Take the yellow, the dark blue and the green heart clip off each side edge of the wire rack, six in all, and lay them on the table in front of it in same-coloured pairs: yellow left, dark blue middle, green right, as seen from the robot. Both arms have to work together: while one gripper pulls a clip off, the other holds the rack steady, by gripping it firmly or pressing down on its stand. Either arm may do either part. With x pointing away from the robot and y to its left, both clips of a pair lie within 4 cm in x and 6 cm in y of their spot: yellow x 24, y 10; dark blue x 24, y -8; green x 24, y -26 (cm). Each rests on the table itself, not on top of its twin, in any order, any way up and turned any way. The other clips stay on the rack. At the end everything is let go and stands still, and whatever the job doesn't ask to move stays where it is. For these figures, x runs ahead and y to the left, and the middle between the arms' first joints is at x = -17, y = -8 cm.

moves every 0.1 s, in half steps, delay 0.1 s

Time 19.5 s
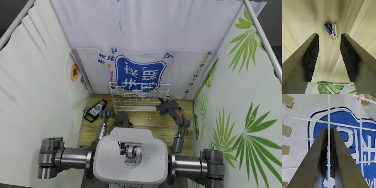C558 R552814435470546583406502465002e570811298 L493869394550586501499500600026e427808321

L493492507e500498504
L472468528504502504500e503494518
L442436553509504507500e507488534
L417408567509502509500e510480547
L399390566509498511500e513474557
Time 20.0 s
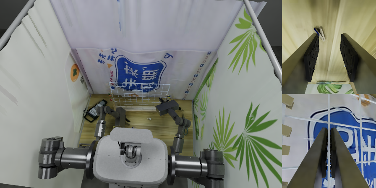C558 R552814435470546583406502465002e570811298 L480856403546589503501496600026e428805328

L386382557507494511500e513470561
L383380539503492510500e511466565
L389384519498488506500e511464563
L404398502496488502500e510464555
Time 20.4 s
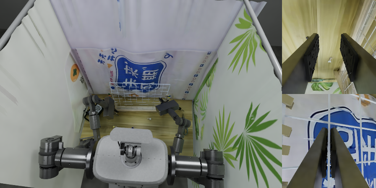C558 R552814435470546583406502465002e570811298 L455831412539592508496493600026e430799340

L425414492496488498500e508468548
L449436486496490496500e507474536
L471464490498494498500e504484520
L492488497e501494508
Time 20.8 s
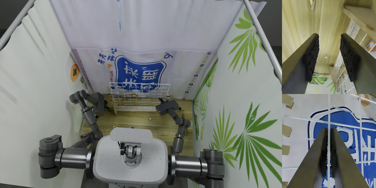C558 R552814435470546583406502465002e570811298 L443817410539592508489496599026e432794348

hold
hold
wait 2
L497492510
L496488520
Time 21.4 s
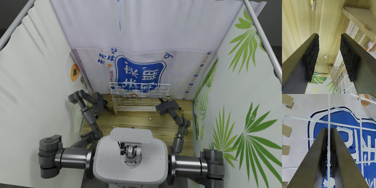C558 R552814435470546583406502465002e570811298 L443816410540591508489496599026e432793349

L493474543
L491462561e469466563
L486450579e460454577
L481442590500502500500
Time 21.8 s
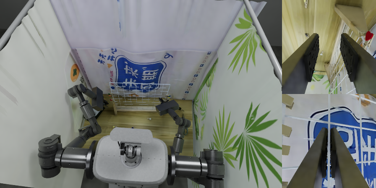C558 R552814435470546583406502465002e570811298 L441809422540591507489497599026e428786360

L488446577
L493454565
L509472541500500496500
L524484522501500492500
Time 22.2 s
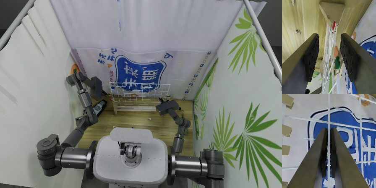C558 R552814435470546583406502465002e570811298 L440799436541591508490496599026e424776371

L525496510501500492500
L524500504501500492500
L514500501
L504500500e490504501
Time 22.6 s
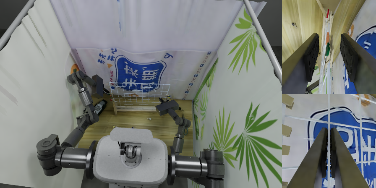C558 R552814435470546583406502465002e570811298 L445799437545589508490496599026e425774372

Le488502503
hold
hold
hold
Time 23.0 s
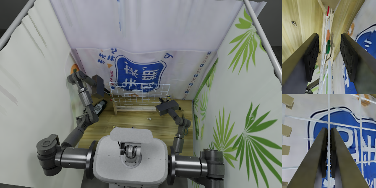C558 R552814435470546583406502465002e570811298 L445799437546588508489496599026e424775372

L496502500
L492504501
L494504500498500502474
L498502500498500500474
L500500500500500500494
hold
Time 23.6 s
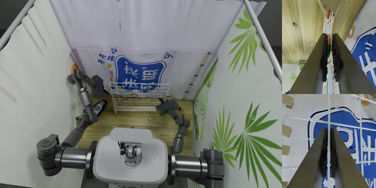C558 R552814435470546583406502465002e570811298 L444800437545589507490497599005e424775372

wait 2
L494496500
L490494499500500504496
L484494497501500508496
L480492498499500508496
